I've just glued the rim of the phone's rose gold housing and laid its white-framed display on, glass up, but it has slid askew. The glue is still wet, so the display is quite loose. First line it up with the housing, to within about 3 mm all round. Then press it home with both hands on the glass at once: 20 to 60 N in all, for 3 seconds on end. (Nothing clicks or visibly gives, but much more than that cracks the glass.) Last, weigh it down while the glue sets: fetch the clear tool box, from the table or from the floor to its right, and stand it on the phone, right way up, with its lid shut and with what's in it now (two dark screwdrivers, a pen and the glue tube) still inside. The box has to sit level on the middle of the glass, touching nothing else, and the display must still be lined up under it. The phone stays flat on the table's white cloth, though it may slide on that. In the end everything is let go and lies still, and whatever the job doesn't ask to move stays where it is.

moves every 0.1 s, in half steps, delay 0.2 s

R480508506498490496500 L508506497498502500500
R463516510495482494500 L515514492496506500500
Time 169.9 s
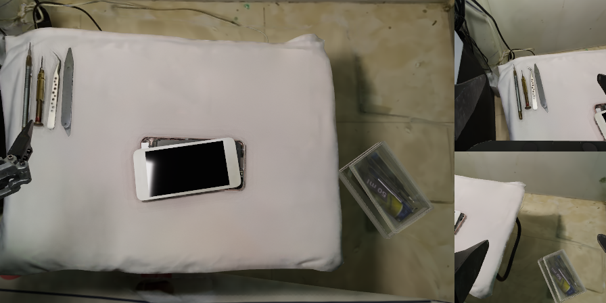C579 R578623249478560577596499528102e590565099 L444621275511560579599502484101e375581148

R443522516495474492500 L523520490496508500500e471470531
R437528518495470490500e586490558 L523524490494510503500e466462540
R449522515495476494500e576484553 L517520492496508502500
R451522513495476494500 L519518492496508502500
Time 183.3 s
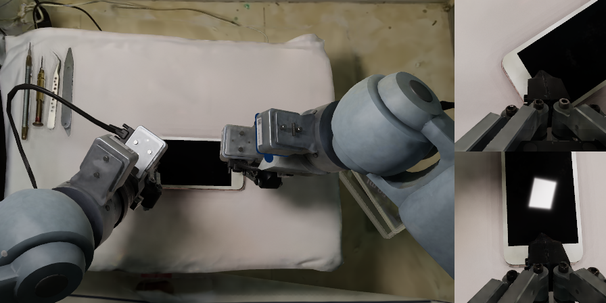C579 R507673269456590500500500600000e602594202 L485670270528588539582500443000e383570218

R516520496 L485526473496500504500e498496502
R516520496 L485526473494500505500e500494504
R516520496 L485524473492500505500
R516520496 L485524475492500505500
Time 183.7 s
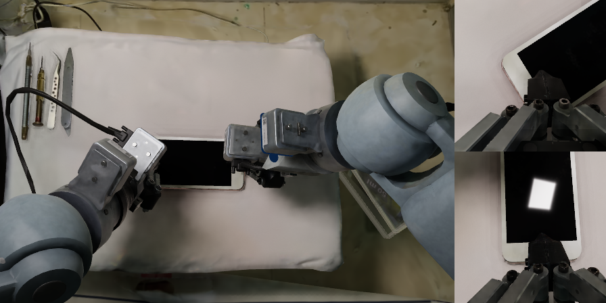C579 R507674269456590500499500600000e601595201 L485671270528587540582500443000e383569218

R516520496 L485526475494500505500
R516520496 L485526475494502505500
R516520496 L485524475494502505500
R516520496 L485524475492500503500
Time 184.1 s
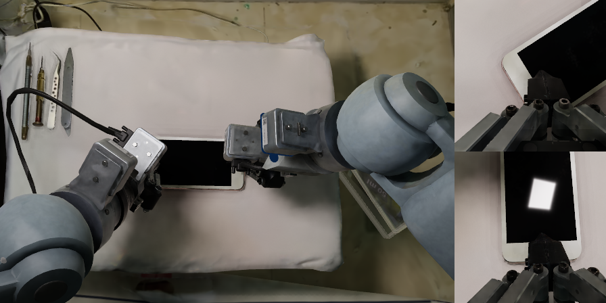C579 R507674269455590500499500600000e601595201 L485671270528587540582500443000e383569219

R516520496 L485524475492500503500
R516520496 L485524475492500505500
R516520496 L485524475494500505500
R516520496 L485524475494502505500
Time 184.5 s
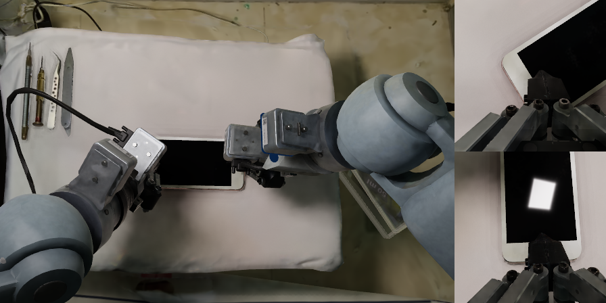C579 R507674269455590500499500600000e601595201 L485671270528587540582500443000e383569219

R516520496 L485526475494502505500
R516520496 L485526475492500503500
R516520496 L485524475492500503500
R516520496 L485524475492500503500
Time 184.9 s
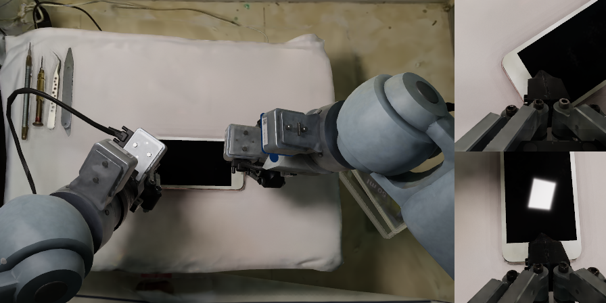C579 R507674269455590500499500600000e601595201 L485671270528587540582500443000e383569219

R516520496 L485524475494500505500
R516520496 L485524475494500505500
R516520496 L485526475492500505500
R516520496 L485526475492500503500
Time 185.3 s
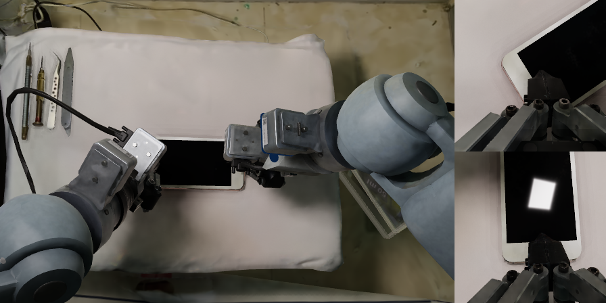C579 R507674269455590500499500600000e601595201 L485671270528587540582500443000e383569219

R516520496 L485524475492500503500
R516520496 L485524475494502505500
R516520496 L485524475494502505500
R516520496 L485524475494500505500
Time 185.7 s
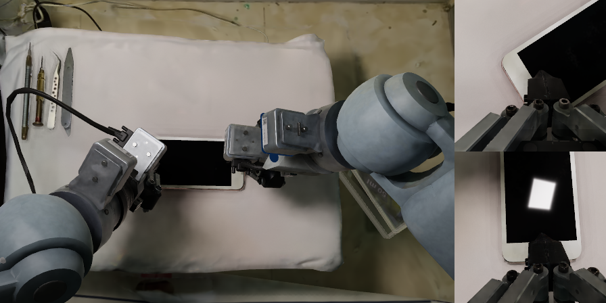C579 R507674269455590500499500600000e601595201 L485671270528587540582500443000e383569219

R516520496 L485524475492500505500
R516520496 L485526475492500505500
R516520496 L485524475492500503500
R516520496 L485524475494502503500
